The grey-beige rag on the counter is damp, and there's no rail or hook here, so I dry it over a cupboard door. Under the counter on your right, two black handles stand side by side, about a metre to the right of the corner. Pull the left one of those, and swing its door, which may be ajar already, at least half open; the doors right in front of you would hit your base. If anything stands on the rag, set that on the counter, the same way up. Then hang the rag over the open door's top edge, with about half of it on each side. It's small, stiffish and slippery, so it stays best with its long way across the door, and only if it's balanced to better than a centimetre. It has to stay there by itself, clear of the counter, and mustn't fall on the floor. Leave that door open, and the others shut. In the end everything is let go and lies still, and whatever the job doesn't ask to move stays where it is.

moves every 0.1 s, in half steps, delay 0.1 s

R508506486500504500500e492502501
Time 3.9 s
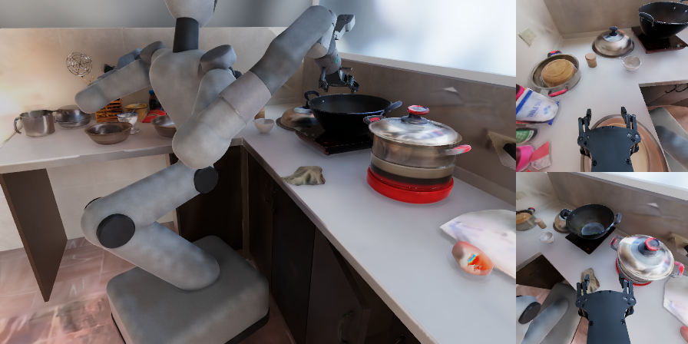C524 R559541485539557572588500452071e473550414 L422575652575559528533503406070e340560566

R530526448504514501500e472506504
R556558391506530502500e445510509
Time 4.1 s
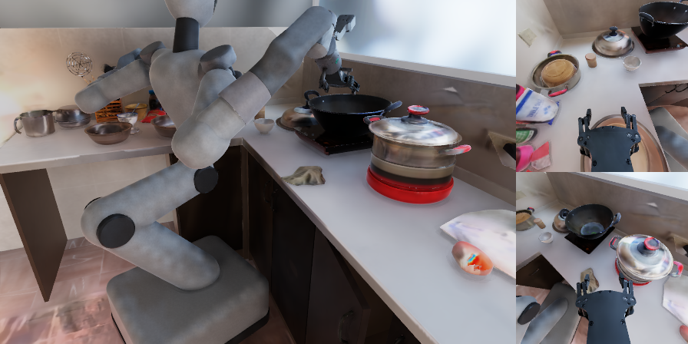C524 R561542483541557571587500450071e471550414 L422575652575559528533503406070e340560566

R564598335506544505500e421512515
R545636290505554506500e405510522
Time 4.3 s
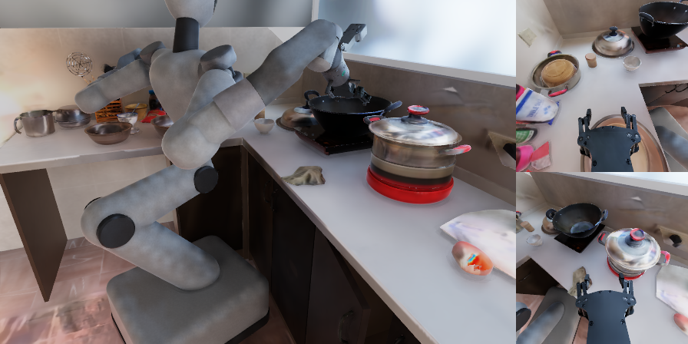C524 R567549470550555567580501440071e465551415 L422575652575559528533503406070e340560566

R507672258503560510500e393508534
R455694246497562513500e391504543
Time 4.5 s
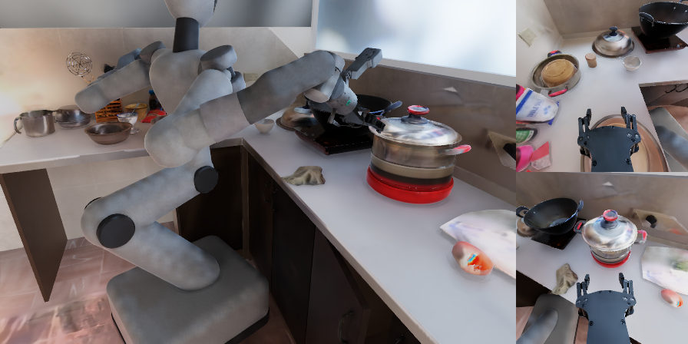C524 R571563448561555557567503426071e455552418 L422575652575559528533503406070e340560566

R402704256493562515500e397500549
R361694287491556515500e404496552
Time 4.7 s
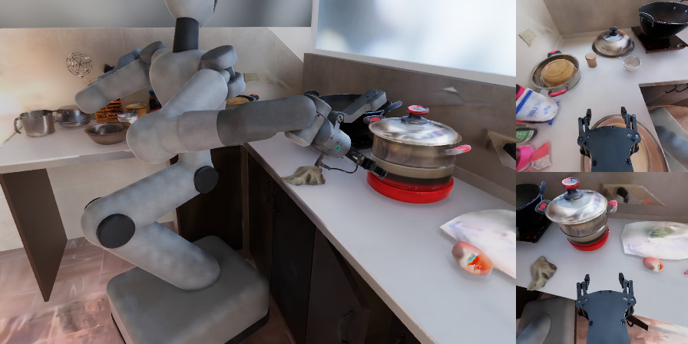C524 R566583422570558541549503413071e445553422 L422575652575559528533503406070e340560566

R344668332491546518500e422492549
R359626384493534515500e444492540
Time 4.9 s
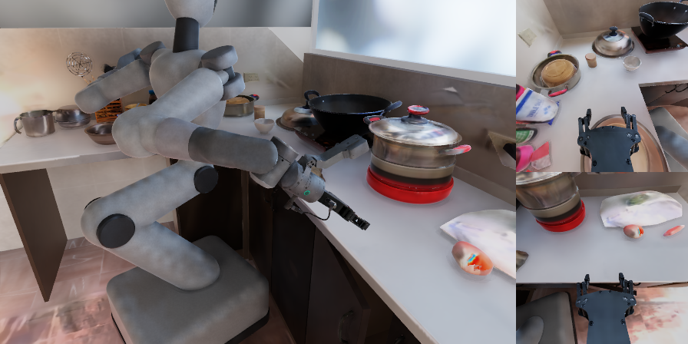C524 R552602401573563526532502405071e436552427 L422575652575559528533503406070e340560566

R406576435495520509500e465494526
R460532474496508505500e486498512
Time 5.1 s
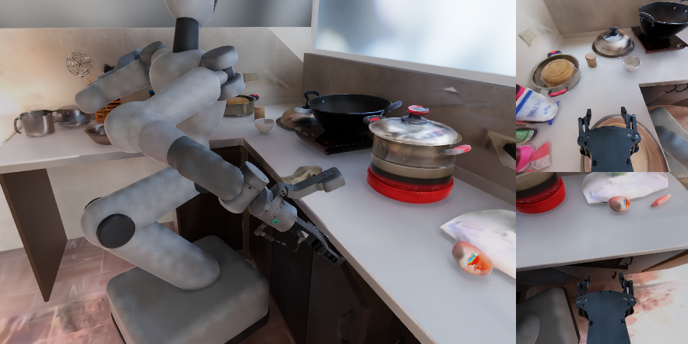C524 R539613391572567517522501402071e431552431 L422575652575559528533503406070e340560566

R490506493
R498500499
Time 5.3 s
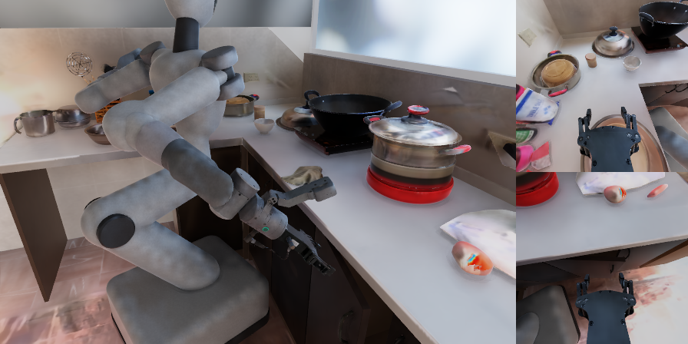C524 R536615389572568515520500402071e430551432 L422575652575559528533503406070e340560566

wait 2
R503508502501500498500e502498497
R511534506504500498500e511494489
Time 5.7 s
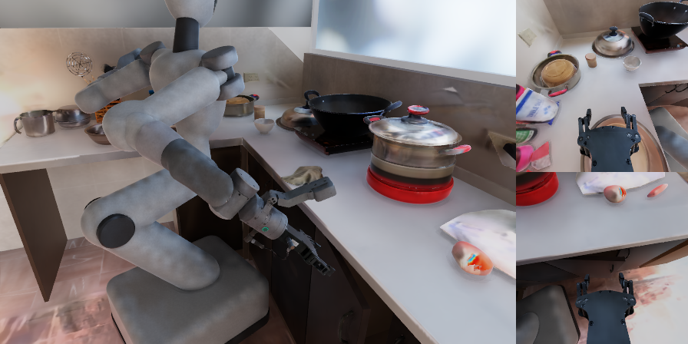C524 R536616390572568515520500402071e430551431 L422575652575559528533503406070e340560566

R514568511507502498500e524488475
R510592510507504498500e533480467
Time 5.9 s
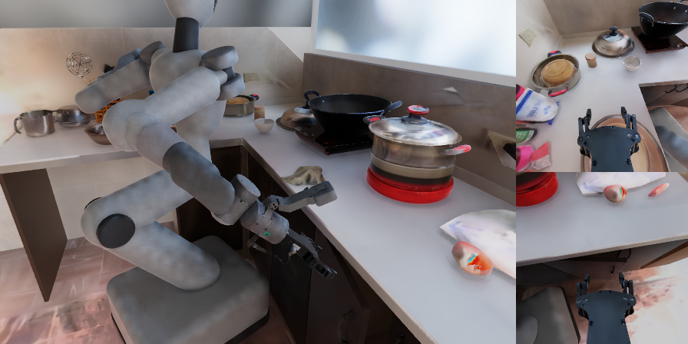C524 R538620390573566515519501402071e431551430 L422575652575559528533503406070e340560566

R493606500504508501500e538476464
R472608484501514506500e540476465
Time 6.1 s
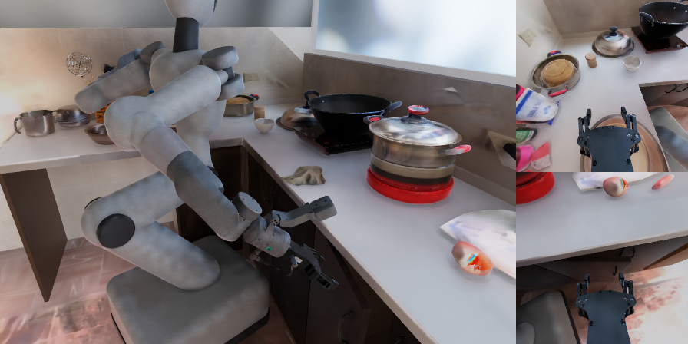C524 R540631391575564514516503401071e435548426 L422575652575559528533503406070e340560566

R458596470497516508500e539478469
R454574467494512508500e531482476
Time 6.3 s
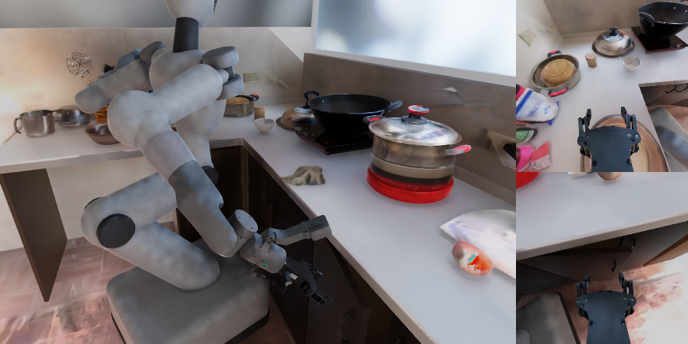C524 R537639388575565510511503401071e438547423 L422575652575559528533503406070e340560566

R465546476494508508500e522488484
R484518488e510494493
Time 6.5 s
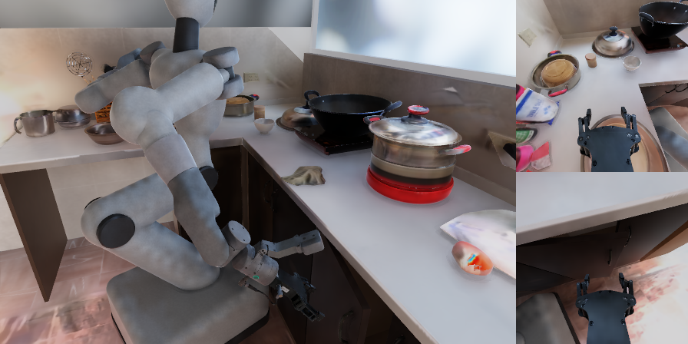C524 R533645385574567506507501400071e441545421 L422575652575559528533503406070e340560566

R495504496
hold
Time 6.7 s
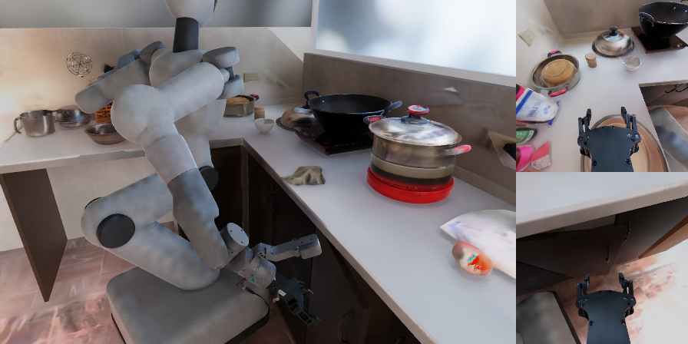C524 R532647385573568505506500400071e442544421 L422575652575559528533503406070e340560566

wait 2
R509508495500500500492
R519514492500500500492
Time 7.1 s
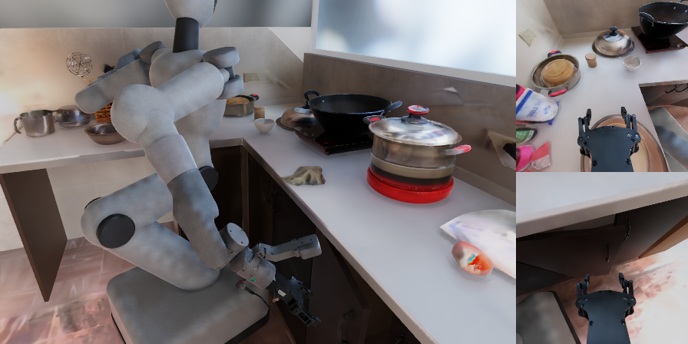C524 R532647384573568504506500400070e442545421 L422575652575559528533503406070e340560566

R518512496501500498494
R517512498501500498486e505530506
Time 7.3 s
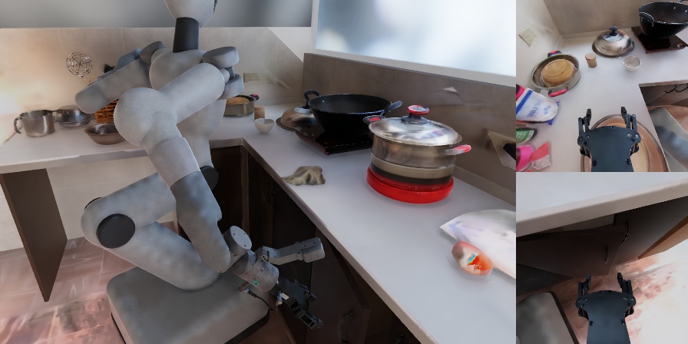C524 R534648383573568504506500400064e444546420 L422575652575559528533503406070e340560566

R519516495500500500487e508534506
R525516491501502498491
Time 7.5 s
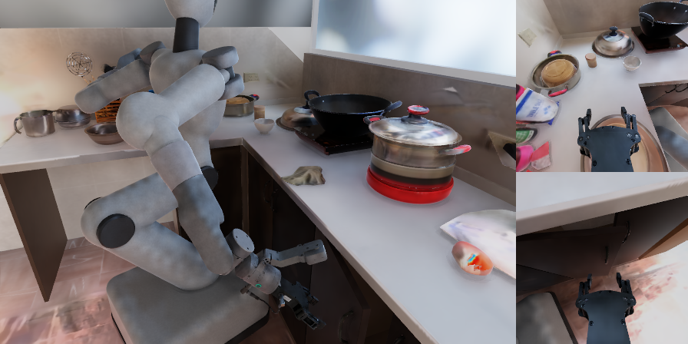C524 R535650383573568505506500400056e444549421 L422575652575559528533503406070e340560566

R520514493
R521514496500500500489
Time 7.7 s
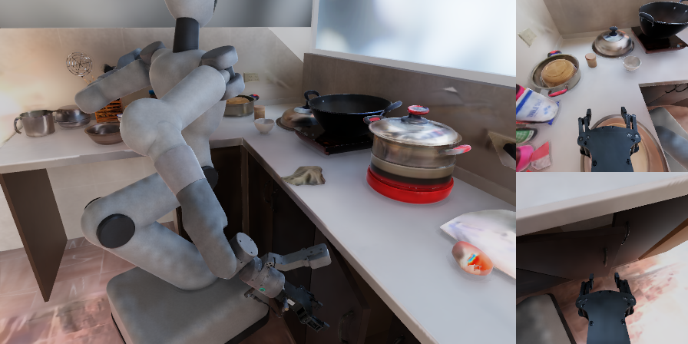C524 R537651382574568504506500400051e446551421 L422575652575559528533503406070e340560566

R520516497500500500489
R520516497502500501493
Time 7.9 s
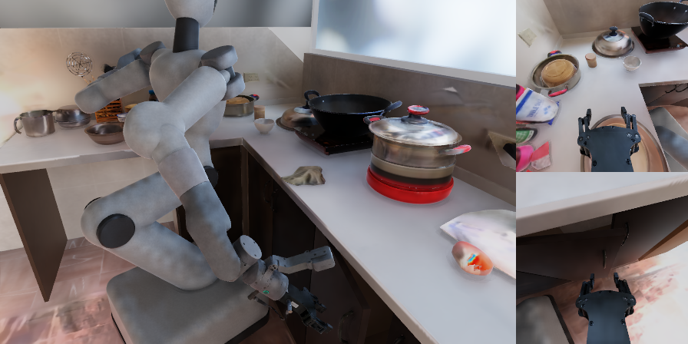C524 R539652381574567504506500400044e448553420 L422575652575559528533503406070e340560566

R513512500
R513510500
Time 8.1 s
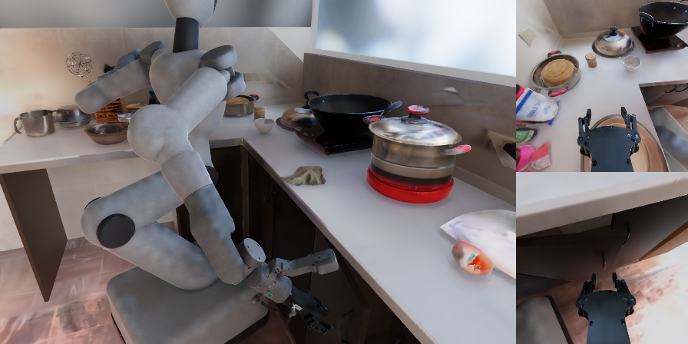C524 R541654381574568505506500400040e450554420 L422575652575559528533503406070e340560566

R514510501
R516510502
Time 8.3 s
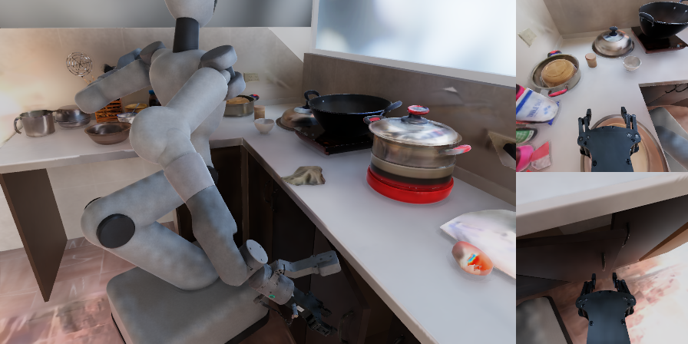C524 R542654381573568505506501400040e451555420 L422575652575559528533503406070e340560566

R514510501
R512510501
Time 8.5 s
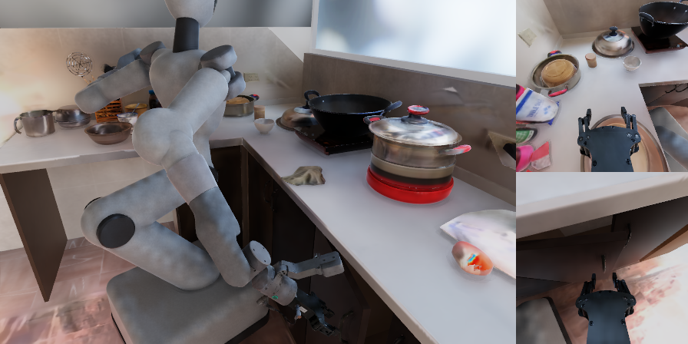C524 R544655381574568505506501400040e452556420 L422575652575559528533503406070e340560566

R512508501
R507506500
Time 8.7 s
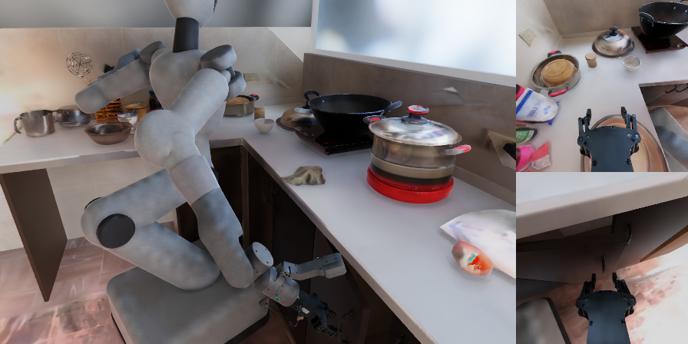C524 R545656381574568505506501400040e453557420 L422575652575559528533503406070e340560566

R507506500
R507508500
